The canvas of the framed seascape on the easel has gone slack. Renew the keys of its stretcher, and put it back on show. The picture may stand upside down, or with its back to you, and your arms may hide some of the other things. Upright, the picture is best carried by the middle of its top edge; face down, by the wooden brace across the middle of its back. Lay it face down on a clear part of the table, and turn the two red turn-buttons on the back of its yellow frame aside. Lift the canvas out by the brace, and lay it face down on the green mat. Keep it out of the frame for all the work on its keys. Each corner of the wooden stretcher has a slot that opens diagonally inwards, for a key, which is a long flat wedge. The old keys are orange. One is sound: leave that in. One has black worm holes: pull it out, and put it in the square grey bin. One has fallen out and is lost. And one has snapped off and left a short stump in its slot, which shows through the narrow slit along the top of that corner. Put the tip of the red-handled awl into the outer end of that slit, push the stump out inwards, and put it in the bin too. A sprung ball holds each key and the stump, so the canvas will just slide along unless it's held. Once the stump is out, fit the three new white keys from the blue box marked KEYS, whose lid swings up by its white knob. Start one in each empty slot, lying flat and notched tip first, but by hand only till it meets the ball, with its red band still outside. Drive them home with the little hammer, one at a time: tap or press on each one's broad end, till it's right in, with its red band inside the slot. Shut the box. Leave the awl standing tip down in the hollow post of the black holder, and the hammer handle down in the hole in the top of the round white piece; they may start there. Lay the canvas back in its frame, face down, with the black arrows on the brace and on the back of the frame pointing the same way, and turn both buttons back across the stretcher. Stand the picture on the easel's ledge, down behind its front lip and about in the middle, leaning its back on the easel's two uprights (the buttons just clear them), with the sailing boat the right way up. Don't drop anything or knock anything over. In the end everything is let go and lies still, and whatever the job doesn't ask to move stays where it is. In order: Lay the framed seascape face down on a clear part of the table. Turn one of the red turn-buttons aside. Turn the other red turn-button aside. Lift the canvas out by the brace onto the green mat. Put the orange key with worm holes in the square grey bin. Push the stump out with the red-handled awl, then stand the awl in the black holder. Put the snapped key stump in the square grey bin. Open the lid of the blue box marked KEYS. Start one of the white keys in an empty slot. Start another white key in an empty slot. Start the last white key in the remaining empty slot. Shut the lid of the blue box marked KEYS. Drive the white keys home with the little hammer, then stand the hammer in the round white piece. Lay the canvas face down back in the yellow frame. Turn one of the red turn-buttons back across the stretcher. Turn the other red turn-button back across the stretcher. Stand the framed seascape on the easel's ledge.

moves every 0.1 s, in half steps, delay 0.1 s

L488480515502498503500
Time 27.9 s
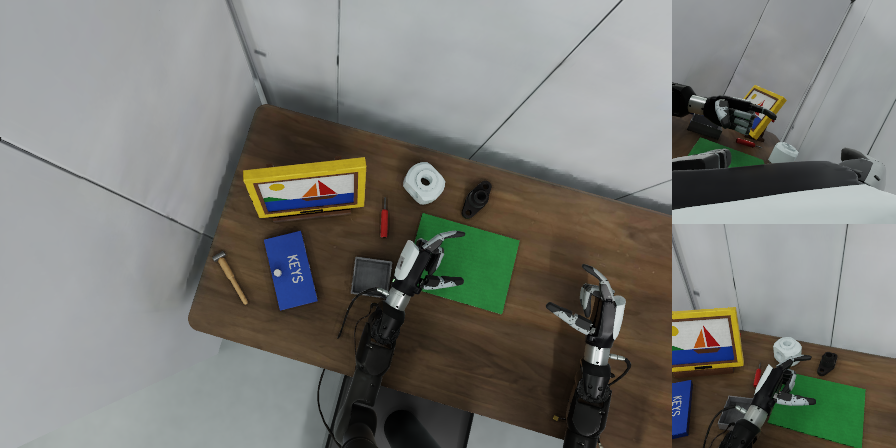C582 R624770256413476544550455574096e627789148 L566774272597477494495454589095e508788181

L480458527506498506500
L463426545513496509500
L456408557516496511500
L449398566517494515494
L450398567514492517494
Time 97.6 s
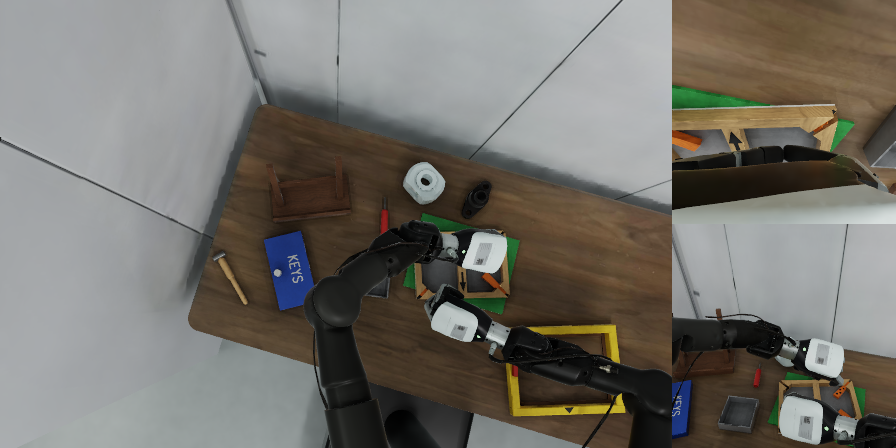C582 R560790253500590544400500501000e649745204 L579785279505599516588503452025e498720247

L531514499511520502500e559486510
L527514502510520501500e558484508
L528510499508518502500
L523508502508514502500
L519506500507510500500
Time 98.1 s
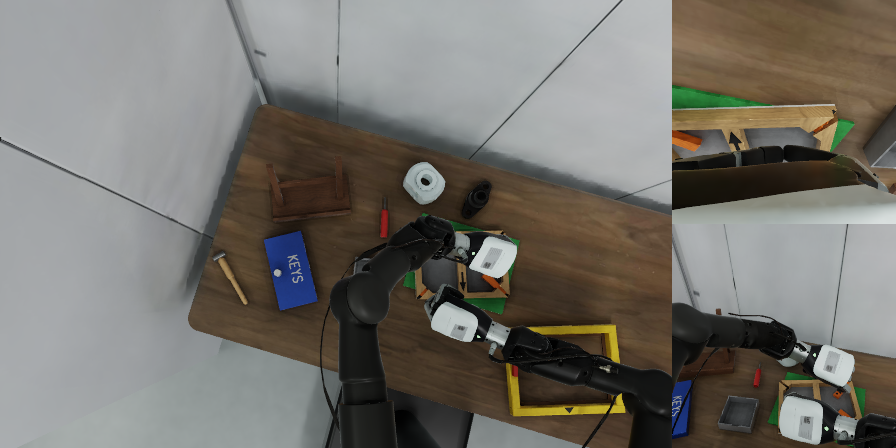C582 R560790253500590544400500501000e649745204 L585789279505597522579509440025e509718249

L517508496504510500500
L515508498504510500500e539488501
L515508498504510500500e542484502
L510506501508510502500
L508500502504506500500
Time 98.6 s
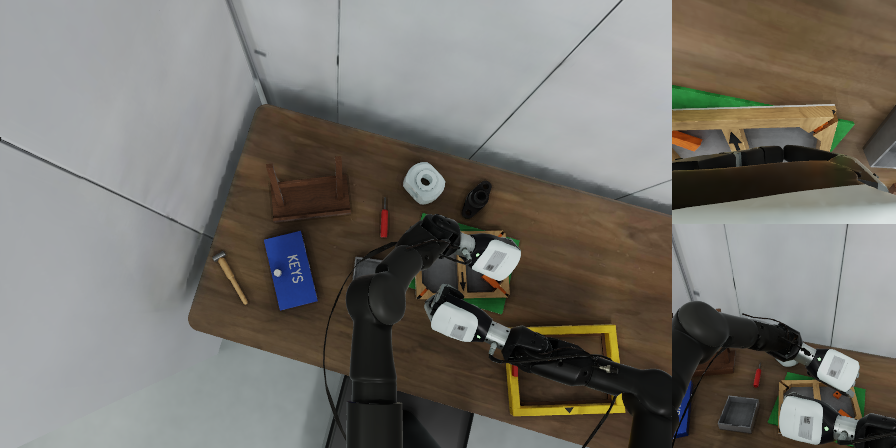C582 R560790253500590544400500501000e649745204 L588792278507597525574512434025e516717249

L506496501
L503496501
hold
hold
hold
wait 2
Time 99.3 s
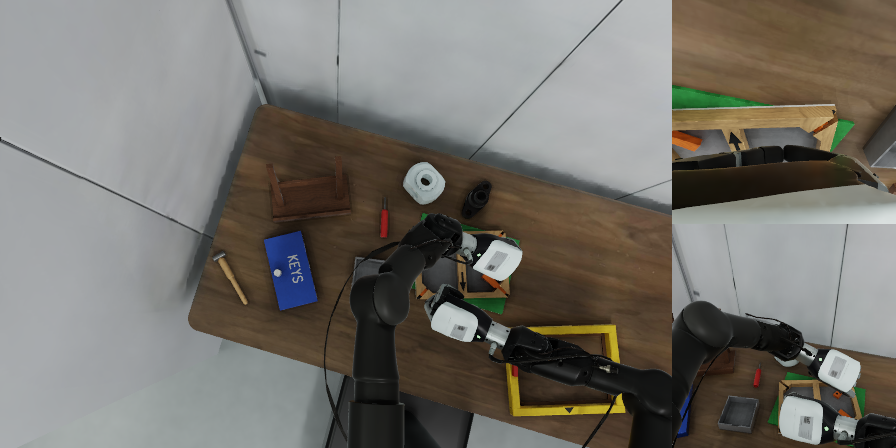C582 R560790253500590544400500501000e649745204 L588792278507596526573513433025e517717249

hold
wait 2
R502520499 L502514499
R504536500497500499500 L502524499498498501500
R505534497 L501524497
R505530497 L498530497
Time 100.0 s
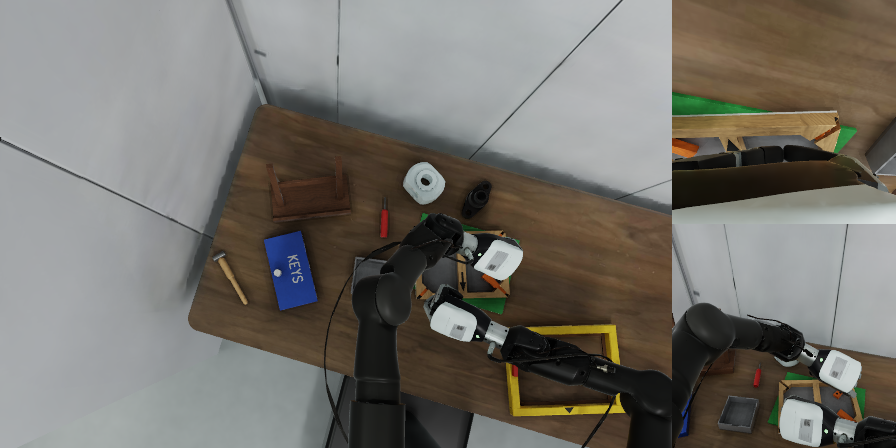C582 R560793253500590543400500501000e649747203 L589793279508596527573513433025e519719249

R502524496 L499530498497498499500
R502520496 L498526497e517510496
R504516495498500497500 L497522495e518504498
R508518495495500496500 L496518498
R510520494495500496500 L498510501
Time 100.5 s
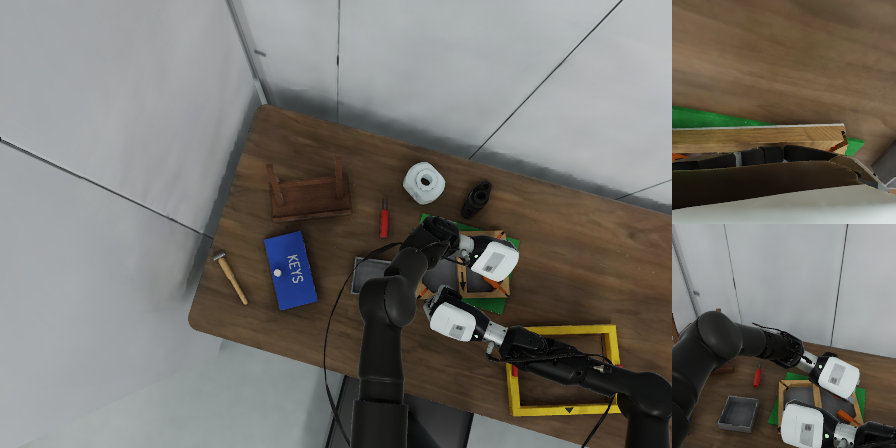C582 R561797253500590543400499501000e648749202 L589798278508597525574511434026e521722248

R512524492494500494500 L501506502
R512526492496500493500 L498506501
R511524491496500493500 L499506498
R511524491494500494500 L499506498
R512524492494500494500 L500506500500498500492
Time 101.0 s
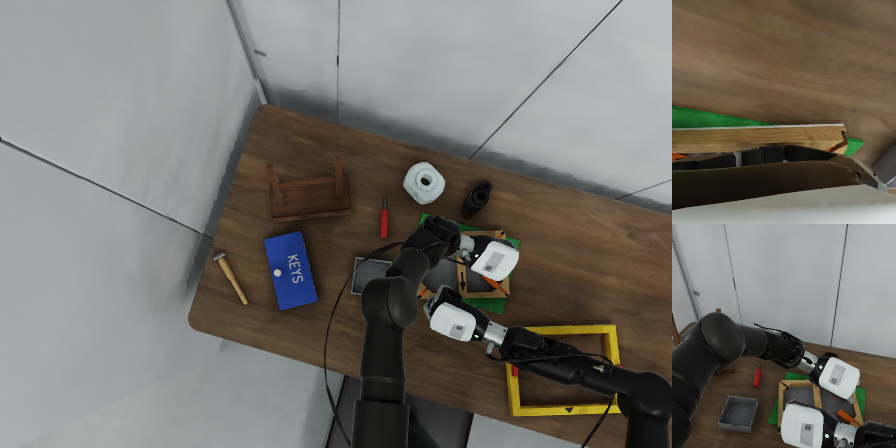C582 R561797253500590543400499501000e648749202 L589799278508596526574512434026e522722248

R512524492496500493500 L501510502500498500492
R511524491496500493500 L499510503498500501489
R512524492494500494500 L498510501498500501491e515504498
R512524492494500494500 L498508501498498501485e513500499
R511524491496500493500 L496508500502500503488
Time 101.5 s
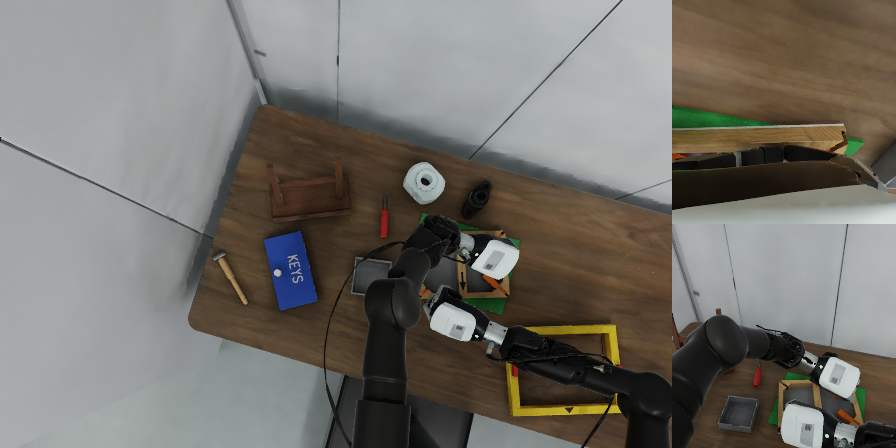C582 R561797253500590543400499501000e648749202 L590799279509596525574511434015e524723248

R511524491496500493500 L499508498499500503490
R512524492494502494500 L497508499499500503490
R512524492494502494500 L499506498501500502490
R512524492496500493500 L499506498
R512524492496500493500 L498506501
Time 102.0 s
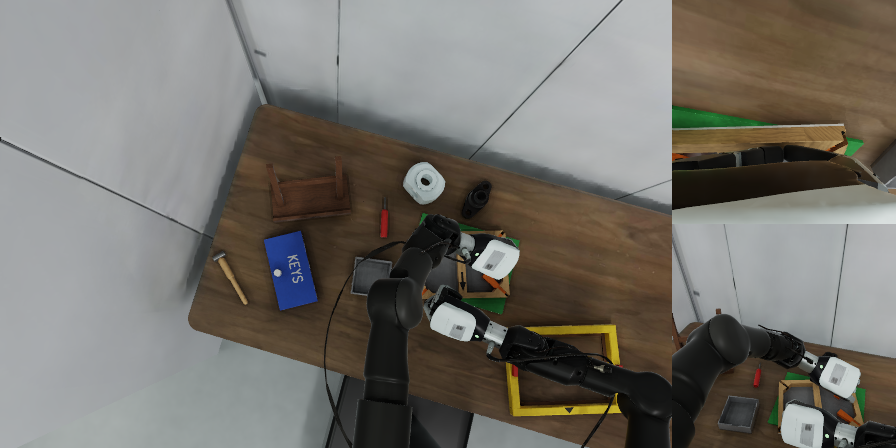C582 R561797253500590543400499501000e648749202 L590799279508596525574511434014e525723247

R511524491494500494500 L497506499
R511524491494502494500 L497506499
R511524491496500493500 L498506501
R512524492496500493500 L498506501
R511524491494500494500 L497506499
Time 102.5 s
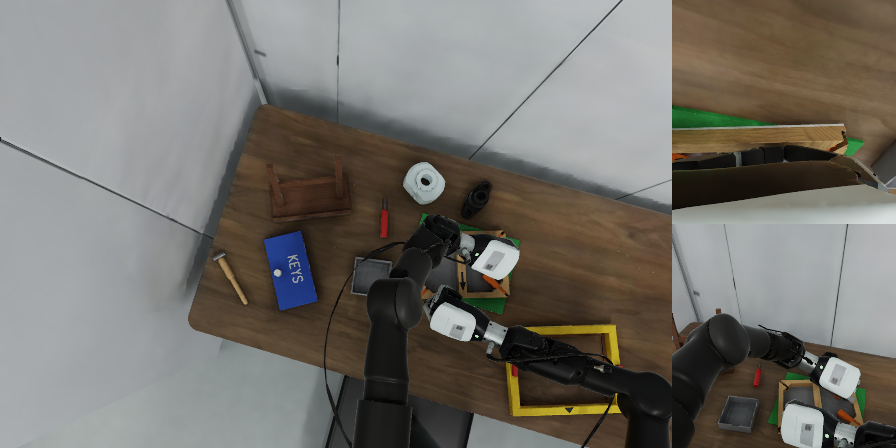C582 R561797253500590543400499501000e648749202 L590799279508596526574511434014e524722248

R511524491494500494500 L497506499
R511524491496500493500 L497506499
R511524491494500494500 L497506499
R511524491494500494500 L497506499
R511524491496500493500 L496506500
R511524491494500494500 L491504496
R511524491494500494500 L485502491
R511524491494500494500 L480502484
R511524491496500493500 L476502477
R512524492496502493500 L481504481
R514522496496502493500 L482506483
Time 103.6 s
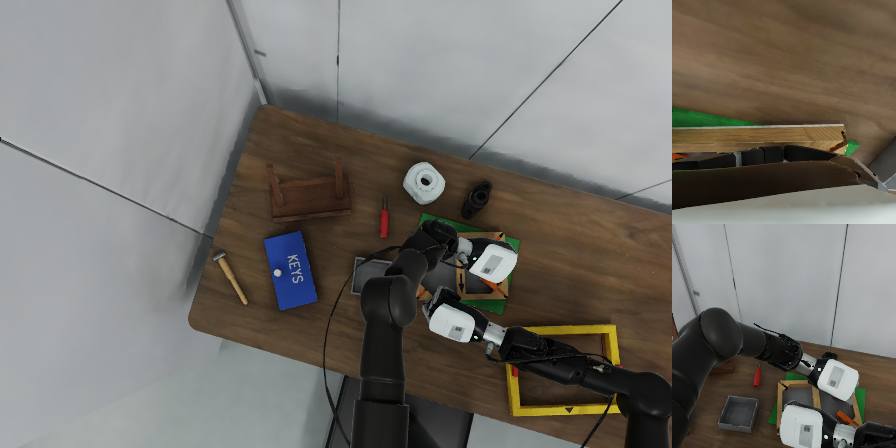C582 R560797252499590543400499500000e648749202 L588799277509596527574512434014e521720248

R514522496496502493500 L485504491
R514522496496502493500 L484504489
R514522496496502493500 L482504490
R514522496496502493500 L482502490
R514522496496502493500 L482504490
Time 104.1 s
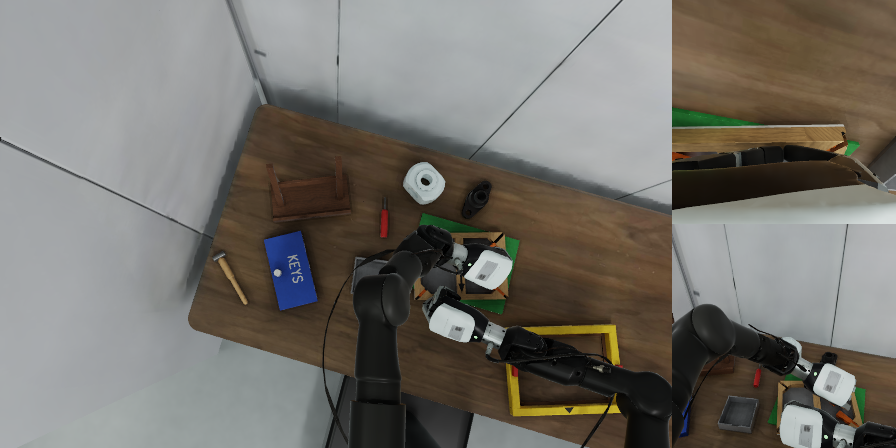C582 R560797252499590543400499500000e648749203 L586799273509596526574511433014e518718249

R514522496496502493500 L485504495
R514522496496502493500 L488504500
R514522496496502493500 L492502503
R514522496496502493500 L493502504
R514522496496502493500 L493502504
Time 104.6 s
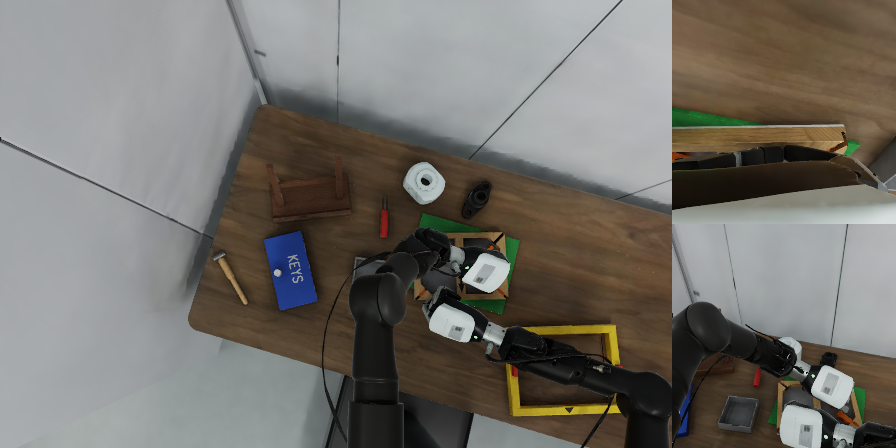C582 R560797252499590543400499500000e648749203 L584799272509596525574511433014e517718249

R514522496496502493500 L493504504
R514522496496502493500 L493502504
R514522496496502493500 L493502504
R514522496496502493500 L493504504
R514522496496502493500 L493504504
R514522496496502493500 L493502504
R514522496496502493500 L493502504
R514522496496502493500 L493502504
R506502498498502497500 L493504504
R497482499500500500500 L493504504
R501464497 L493504504
R503446498501500502500 L493502504
R517448489503504505500 L493502504
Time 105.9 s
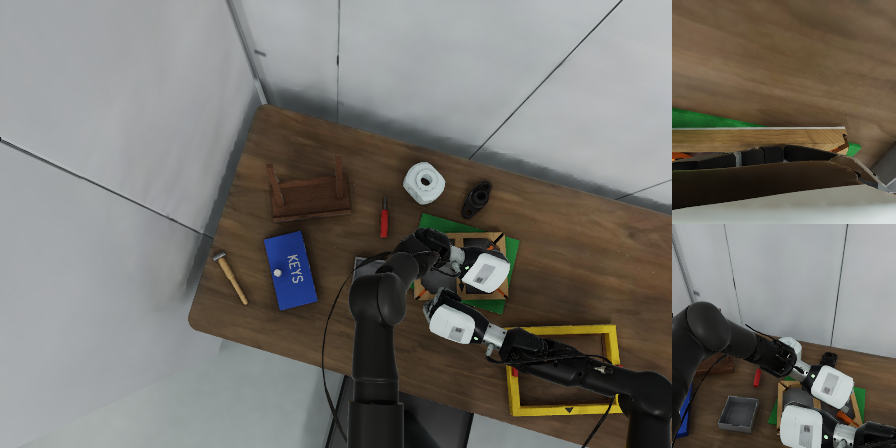C582 R561795251501591542400501501000e649748202 L584799272509596525574511433014e517717249

R528458480502510506500 L495502503
R544474465498516508500 L495488503
R554482454496518509500 L494474502
R554486454496516509500e552530436 L495464503
R556486454496518509500e550534430 L493462504500496500491
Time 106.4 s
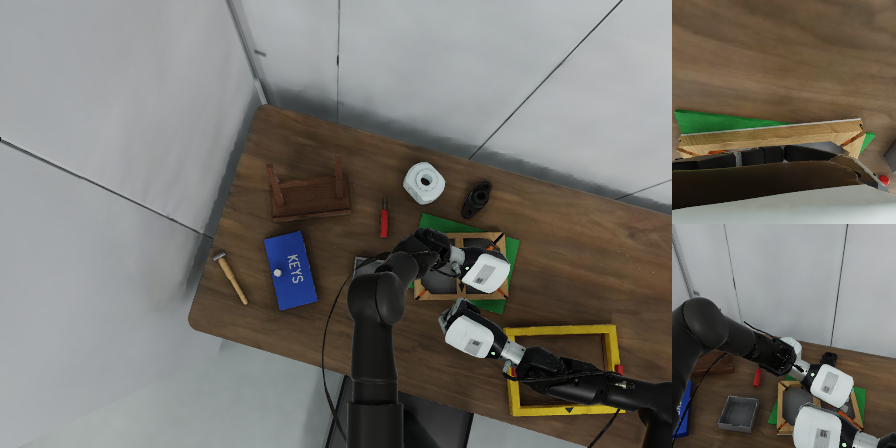C582 R569789244502591540401498511000e658747197 L584797271508596526573512433014e515715249

R558486453495520510500 L488462503
R561486451493520512500 L484464501498496501491
R565482456491522513500 L470464498495492503491e475456502
R567482457491522513500e546524412 L457466496493488504491
R567484457491522513500e541526405 L445470495492486505491
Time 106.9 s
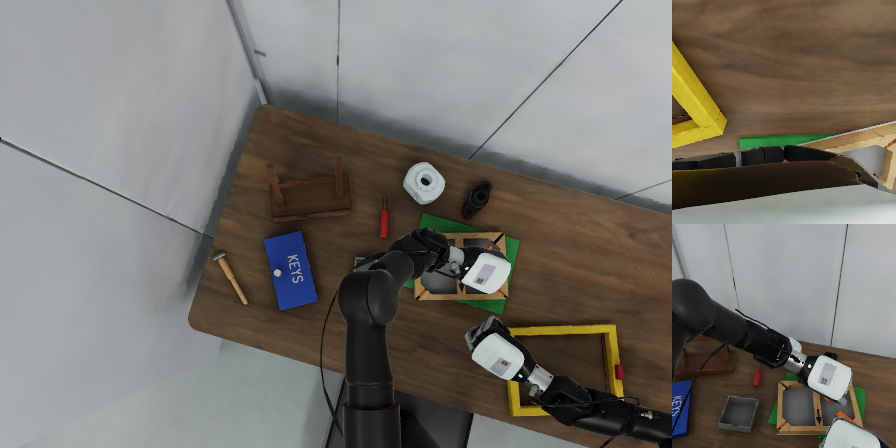C582 R584787233502594535404492527000e669752181 L580789270506597523576510436014e511707250

R542490473494514509500 L462480500495490503491
R545492474494516509500 L454480499495488503491
R554484473492520510500e527504431 L438476492492484505491
R566486462489522512500e530502414 L428474487487482506491
R567486464489522512500 L422474493487480506491
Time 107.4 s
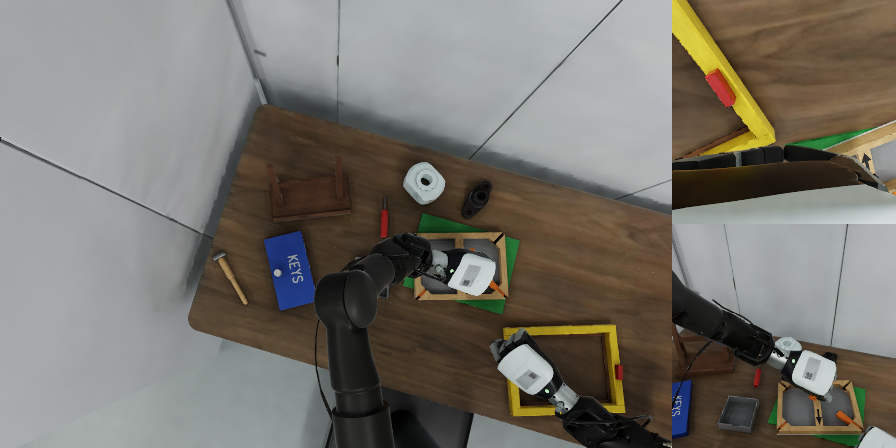C582 R596785225499596528410487542000e676754165 L569784268501599517582509443014e501699249

R566486465487522513500 L420478490487480506491
R562482470489522512500 L421482489490480506491
R564482473490522511500e520488423 L420490487488480508491
R564482473489522512500e517488418 L420494487487480506491
R562484475489522512500 L420496487487480506491e433490474
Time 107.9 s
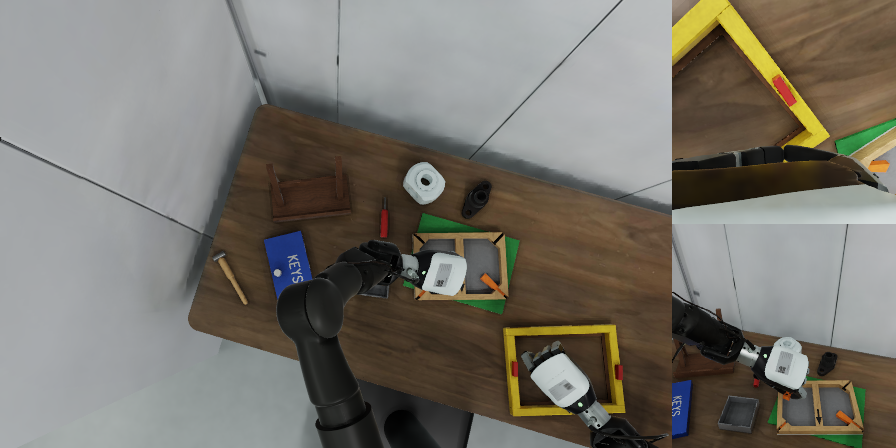C582 R611784217494599516420486558000e683750148 L551781265494600506589508455014e488692245

R563484476490522511500 L420502487487480506491e432496472
R563484479489522512500 L419508485487478506491
R564484481488520510500e511472439 L421514484485478507491
R567482483488522508500e507476436 L422518481485480507491
R570484484488524508500 L420524482485480507491
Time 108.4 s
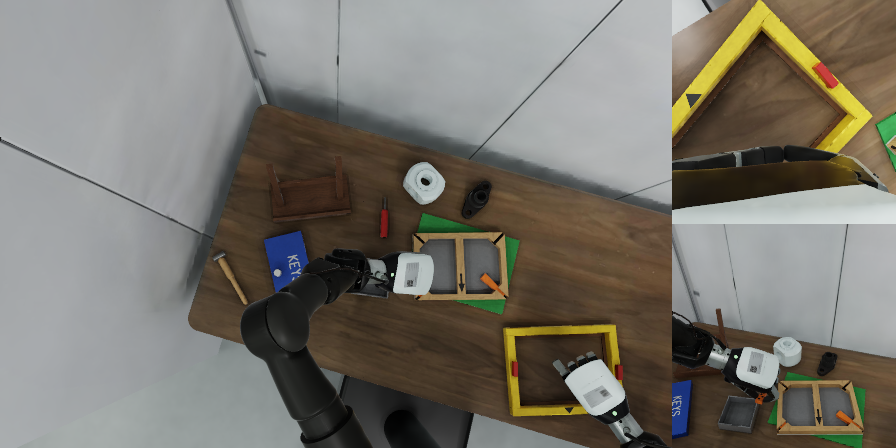C582 R624781211485599505433486573000e687743134 L534782262490599495595508469014e475691239

R563488483490522506500 L429524486487482506491
R569484485490524506500 L444522486490486504491e463514479
R573484484487526509500e506460454 L456516490492488503491e467516481
R563486491489522505500e499478461 L469512492494490502491
R554486492492520505500 L481508496497494502491
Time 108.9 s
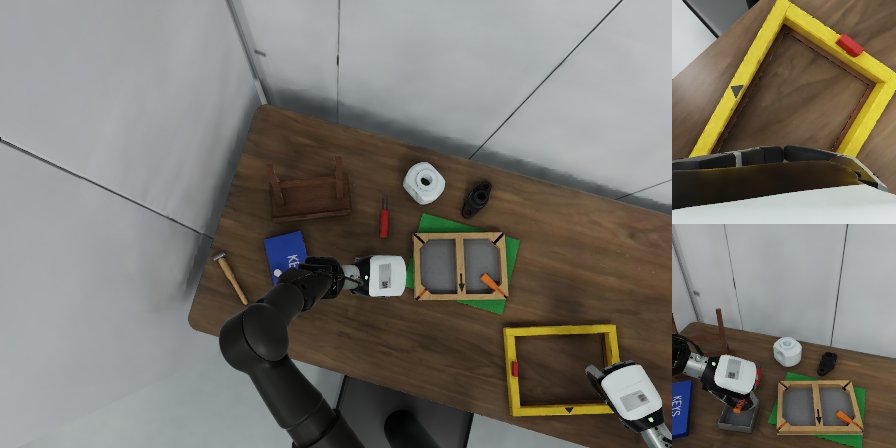C582 R639779206478597496449492585000e689734123 L521786259487598486597510479014e468693235

R546488490492516505500 L492504498
R548488493492516503500 L497502499
R541486497495514503500e499488479
R529488501498510501500e493504481
R522490500499508503500
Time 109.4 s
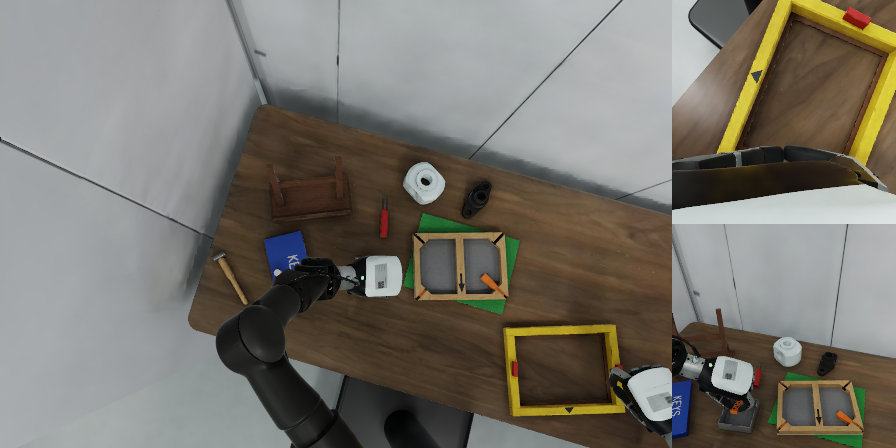C582 R649778204473596491460497592000e690729118 L520787259487598485597510480014e466693234

R515492498498506504500
R516492499499506503500
R517490501501506502500e496504490
R517490501499506503500e495508489
R517492501499506503500
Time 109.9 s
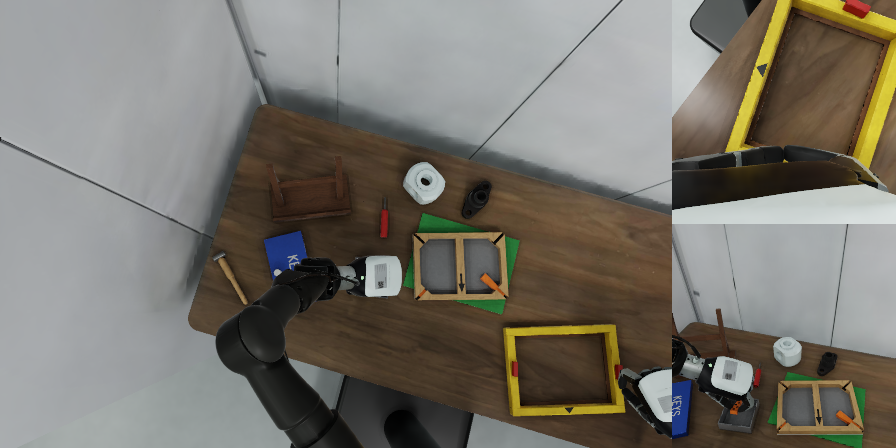C582 R653777203470595490465499594000e689728115 L520787259487598484597510480014e466693234

R511492502
R504492502
R499494503
R500492504
R499492506
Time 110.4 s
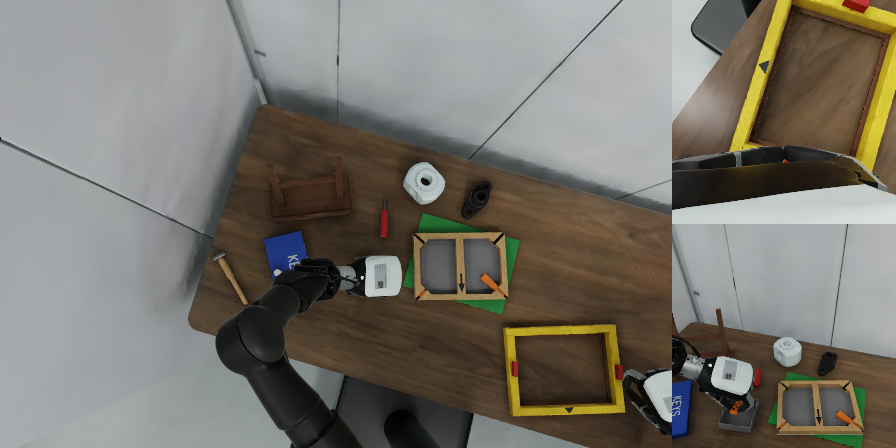C582 R655777202469594490467499594000e688729114 L519787259487598484597510480014e466694234

R499492506
R499492506
R499492506
R500492504
R500494504
R499496503
R499496503
R499496503
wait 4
L500514500
L500526500
L501532497
L504528495
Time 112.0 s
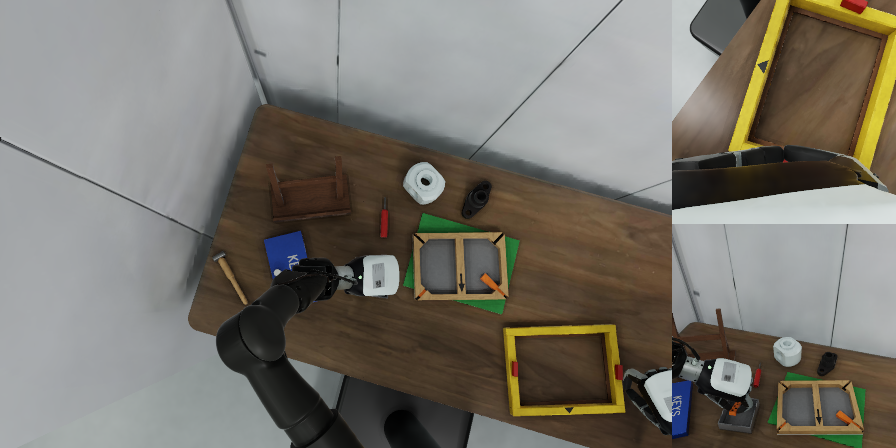C582 R655777203469594490467499594000e688729114 L518790259486598484598511482014e466695234

L505522497
L504518500
L504516500
L503514498
L503508498
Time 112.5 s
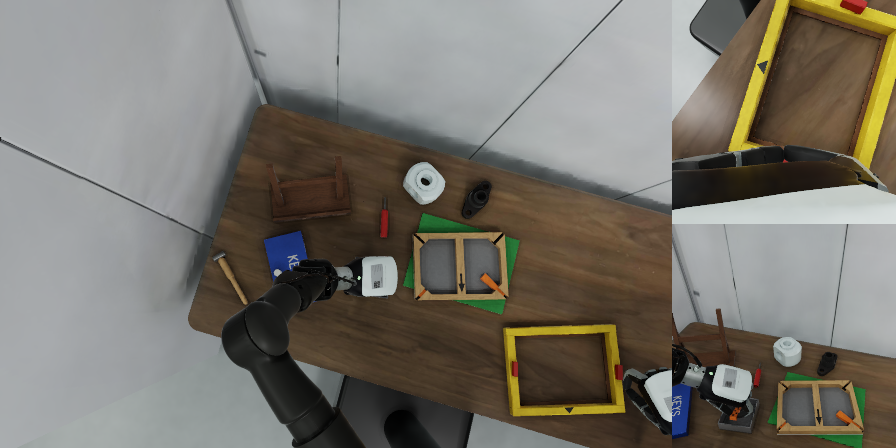C582 R655777203469594490467499594000e688729114 L518794259486598484598511481014e467699236

L504504500
L507500500502502499514
L507498500
L507498500
L506500501502502499494
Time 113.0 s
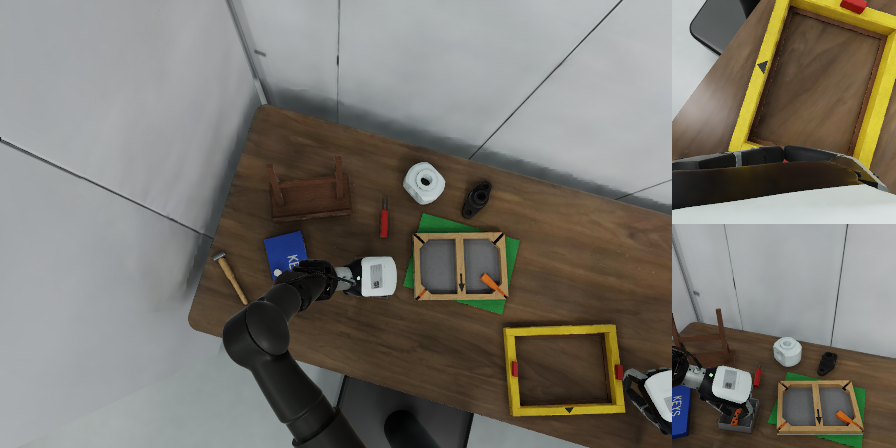C582 R655777203469594490467499594000e688729114 L518795259486598484598511482017e467699236

L506500501502502499494
L506498501
L504498500
L504500500
L504500500
L503496498502502499517
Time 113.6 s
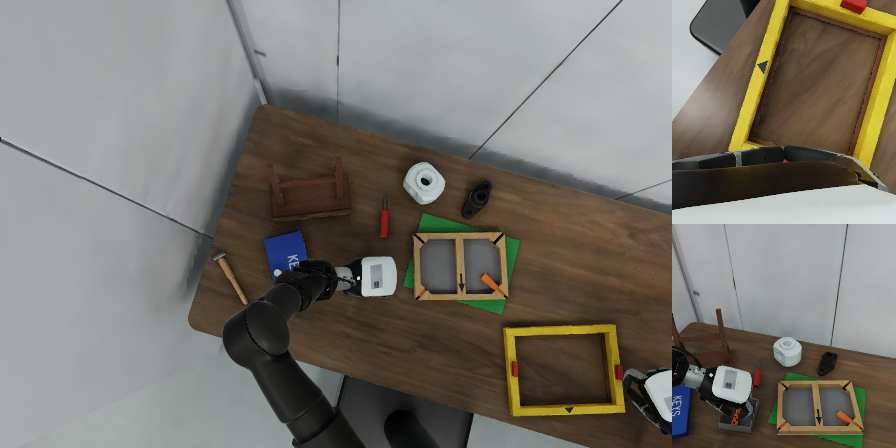C582 R655777203469594490467499594000e689729114 L518795259486598484598511482017e467699236

L502494496502502499517
L502494496502502499509
L503496501
L501496502
L501498502
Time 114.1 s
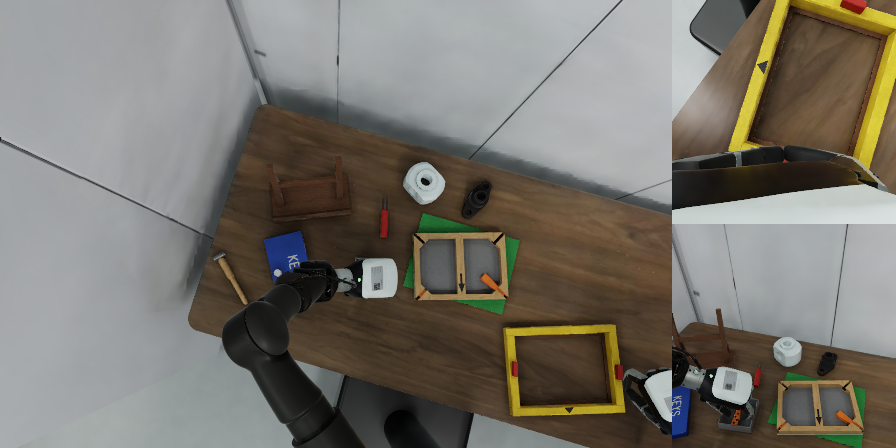C582 R655777203469595490467499594000e689729114 L518795258486598484598511481024e467699236

hold
L502498503
L503498501
L503498501
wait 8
L500476500
L500454500
L499438503
L500434504
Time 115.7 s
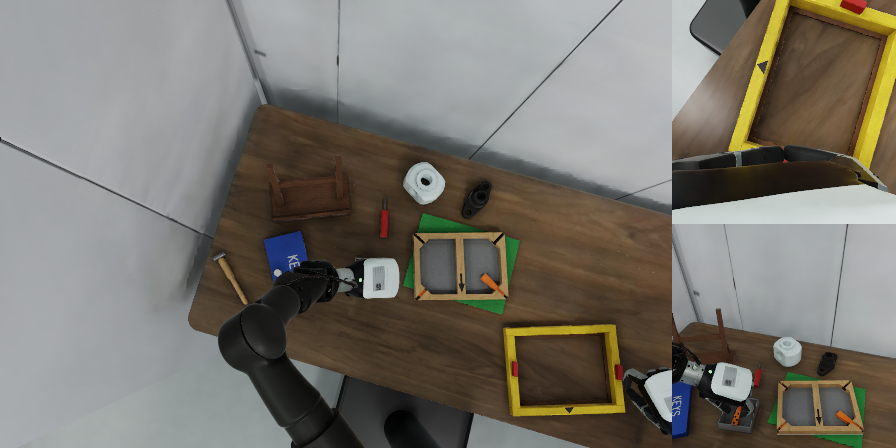C582 R655777203469595490467499594000e689729114 L519790258486598485597511480024e466696234

L501452513506498498500
L503468524512496497500
L510496541523494495500
L513512554532494491500
L515524557534496490505
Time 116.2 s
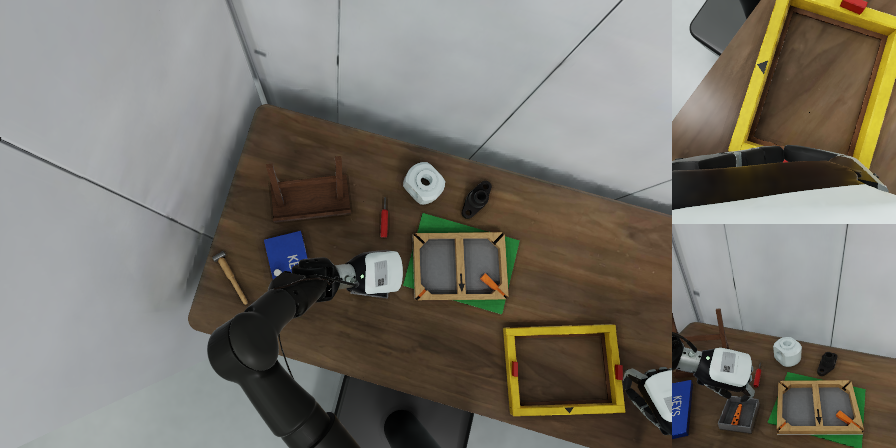C582 R655777203469594490467499594000e689729114 L520782265489599497598511484024e464691232

L515532552532496491505
L517534556534494490505e501562509
L516536554534494490500e499570506
L515538552533494488500
L512540549530494491500
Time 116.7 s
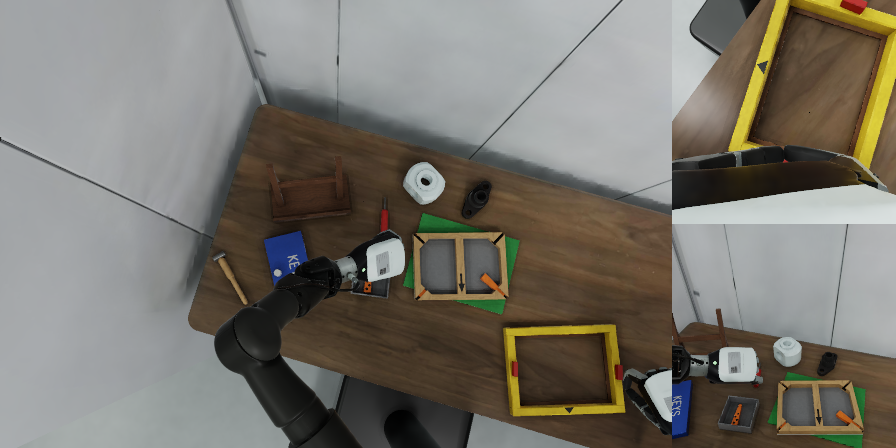C582 R655777203469594490467499594000e689729114 L524786280496595530599507491027e464702233

L510532527517498494500
L508528521516498495500e495560492
L509522525518498495500e491562487
L502524529516494495500
L500526522511496495500
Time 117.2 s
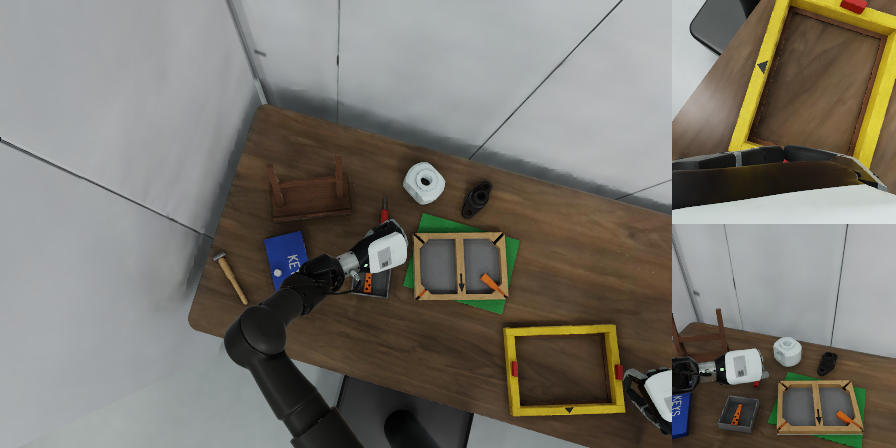C582 R655777203469594490467499594000e689729114 L527790290500588548600503493027e465715234

L502520511505498497500
L505514508505498497500e493538485
L505510508508498497500e488542481
L498516511505496497500
L496520509503496498500
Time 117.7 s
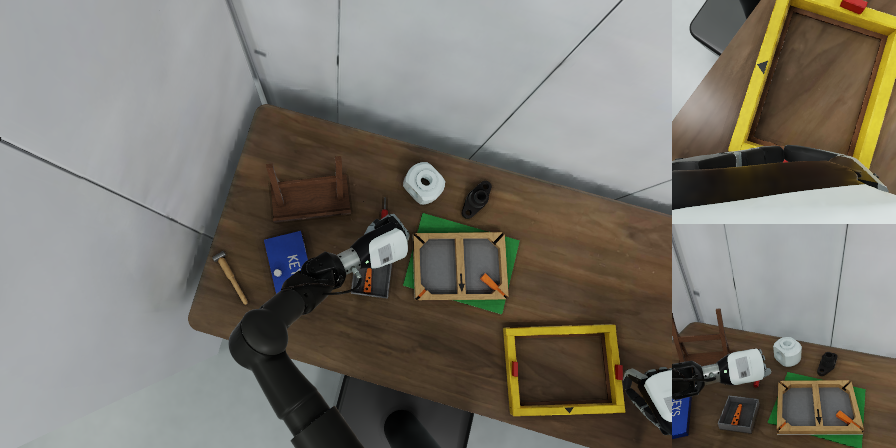C582 R655777203469594490467499594000e689729114 L528791294502583556600501495027e464723232

L501516509506498498500
L505510508506500498500e498538485
L504508502e493530485
L496512500
L493512497
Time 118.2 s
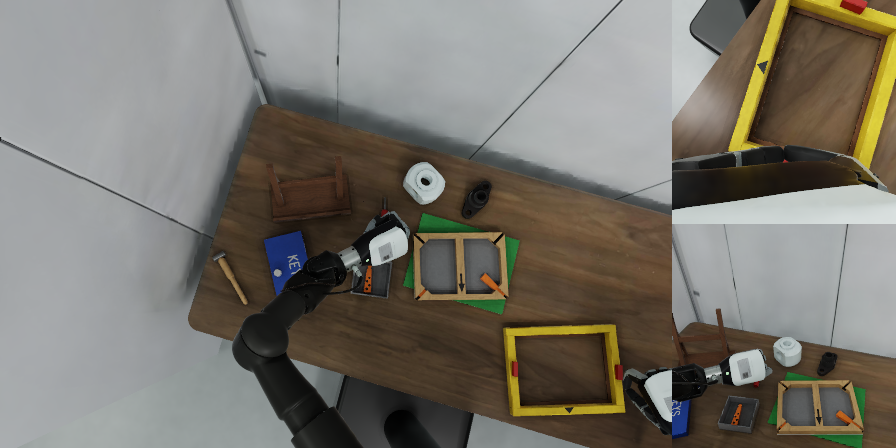C582 R655777203469594490467499594000e689729114 L528792296502580560600500495027e464729230

L497510495
L498508497
L499506498
L499506498
L498506497
L501506497
L501506497
L499506498
L499506498
L501506497
L500506496
L499506498
L499506498
L499506498
L499506498
L500506496
L500506496
L499506498
L497506499
L498506497
L501506497
L501518497
L501530497
L501526494
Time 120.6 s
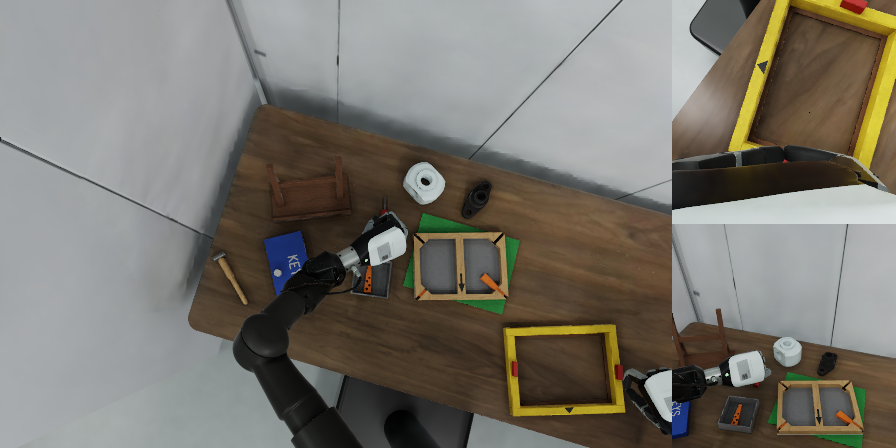C582 R655777203469594490467499594000e689729114 L527795297501580560600501496027e465730230

L501526494e498536482
L502522496e496540479
L495528496495498496500
L494524494
L498522494
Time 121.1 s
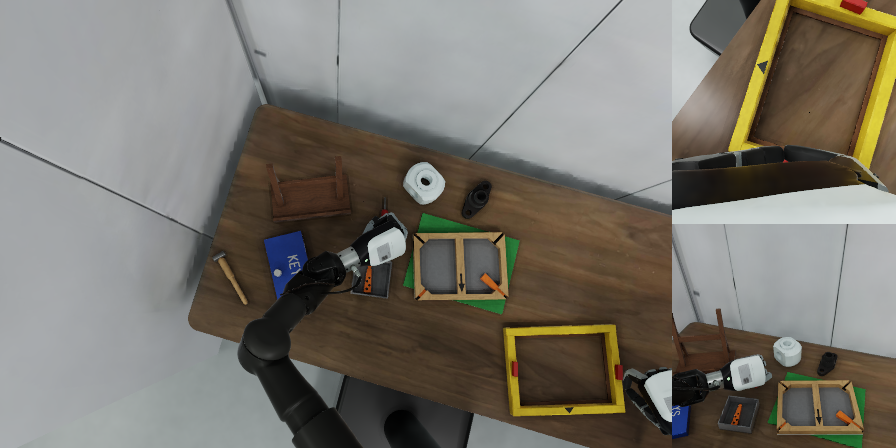C582 R655777203469594490467499594000e689729114 L528799297502580560600500496027e465736228

L501520497e500528486
L501516497e498530482
L500512496
L497510495
L497508499498498501491
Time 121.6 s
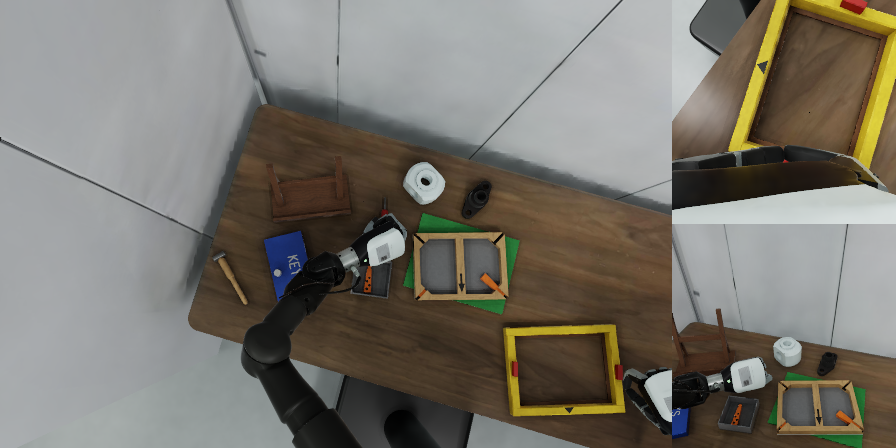C582 R655777203469594490467499594000e689729114 L528800297503580559600500495027e465740226

L498508501498500501491
L499508503498500501488
L501506502498500501491
L503504498497500499485e500518488
L502504499499502498488e499520487
